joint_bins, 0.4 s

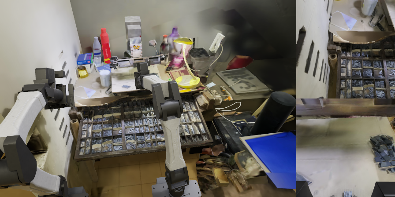R joints 10 120 98 -10 6 4, 577 -140 142, 85 5 -52, 6 -100 0, 32. L joints 1 73 72 -41 0 -1, 339 234 226, 74 1 -67, 2 -100 1, 73. Camera -321 -75 776, 77 -9 -63, -12 -99 0

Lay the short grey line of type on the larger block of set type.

128 130 124 134 128 128 108 128 128 128 128 128 128 252
